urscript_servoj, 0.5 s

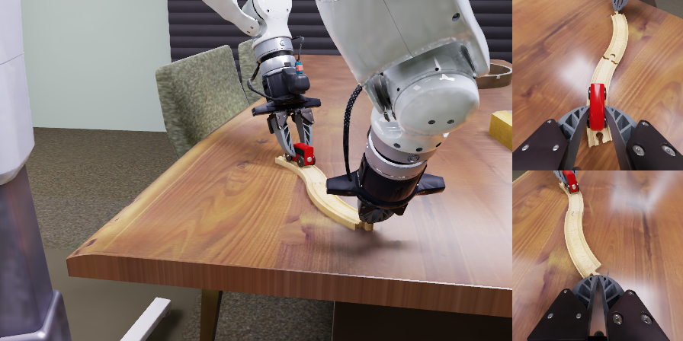R joints 5 -67 -57 -69 83 -3 31, 511 -45 23, 12 57 -81, 98 -19 1, 0. L joints -9 -38 48 -75 -61 5 -42, 480 237 37, 14 -46 -88, -95 -30 0, 20. Camera 226 -636 336, 18 92 -35, 98 -19 0
servoj([0.0900, -1.1696, -0.9864, -1.2029, 1.4482, -0.0509, 0.5478]) # right
rq_move(255) # right
servoj([-0.1519, -0.6647, 0.8465, -1.3150, -1.0560, 0.0914, -0.7382]) # left
rq_move(194) # left

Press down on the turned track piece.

servoj([0.1037, -1.1643, -0.9869, -1.2186, 1.4481, -0.0413, 0.5476]) # right
rq_move(209) # right
servoj([-0.1544, -0.6535, 0.8513, -1.3155, -1.0517, 0.0891, -0.7429]) # left
rq_move(114) # left
